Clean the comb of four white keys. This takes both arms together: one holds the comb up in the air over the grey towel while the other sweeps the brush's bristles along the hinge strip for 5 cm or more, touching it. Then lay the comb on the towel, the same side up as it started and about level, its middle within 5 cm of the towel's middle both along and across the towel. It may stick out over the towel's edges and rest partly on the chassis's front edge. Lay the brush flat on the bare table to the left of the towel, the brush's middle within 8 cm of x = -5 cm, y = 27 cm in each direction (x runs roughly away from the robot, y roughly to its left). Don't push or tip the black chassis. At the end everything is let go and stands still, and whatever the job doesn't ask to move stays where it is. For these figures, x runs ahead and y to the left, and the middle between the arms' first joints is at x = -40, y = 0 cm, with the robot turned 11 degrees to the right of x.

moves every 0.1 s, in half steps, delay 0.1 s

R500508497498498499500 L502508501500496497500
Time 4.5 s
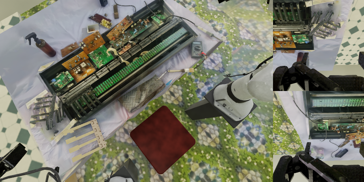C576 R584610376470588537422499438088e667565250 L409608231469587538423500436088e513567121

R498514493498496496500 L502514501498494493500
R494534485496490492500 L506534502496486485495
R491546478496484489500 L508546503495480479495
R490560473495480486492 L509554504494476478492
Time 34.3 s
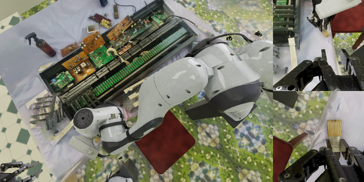C576 R449705241491598480410501543023e556590287 L408649213557573537560494420031e471539164

R497502500
R497504500
hold
hold
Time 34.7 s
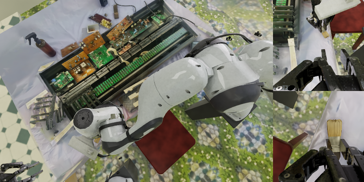C576 R448705241491598480410501543023e556591287 L408649212558573537560494420031e471539164

hold
hold
R500500500500498500517
R500500500500498500517
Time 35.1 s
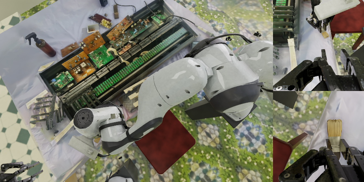C576 R448705241491598480410500543023e556591287 L408649212558573537560494420031e471539164

R501500498500500500517
R501500498501500498509
hold
hold
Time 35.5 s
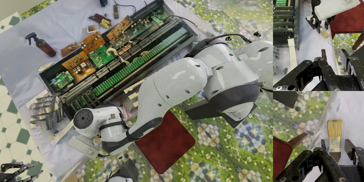C576 R448705241492598481409501542040e556591287 L409649212558573537560494420031e471539164

hold
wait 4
R499486502
R499472502
R508438506
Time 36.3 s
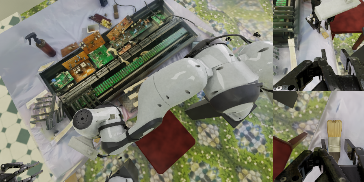C576 R448703241491598481410500543039e557588287 L409649212558573537560494420031e471539163

R518418509
R528406513
R532410517
R526440512
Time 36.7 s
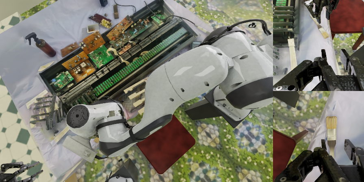C576 R451685243491598482410500543039e562579288 L409649212558573537560494420031e471539163

R520462507
R508490499
R504498498
hold
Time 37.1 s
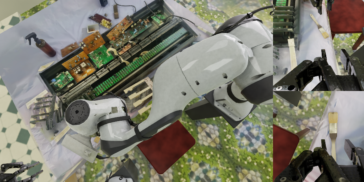C576 R454680244492598481410500543039e566573290 L409649212558573537560494420031e471539163

hold
hold
hold
hold
hold
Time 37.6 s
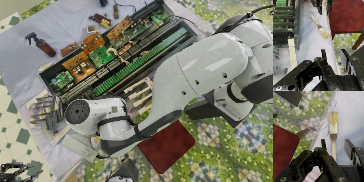C576 R454680244492598481410501543039e566573290 L409649212558573537560494420031e471539163

hold
hold
hold
hold
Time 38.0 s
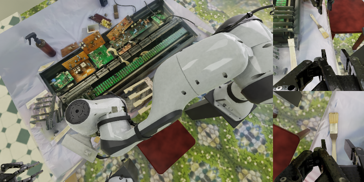C576 R454680244492598481410501543039e566573290 L409649212558573537560494420031e471539163

hold
hold
hold
hold
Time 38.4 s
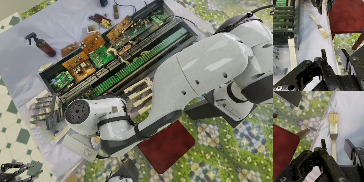C576 R454680244492598481410501543039e566573290 L409649212558573537560494420031e471539163

done
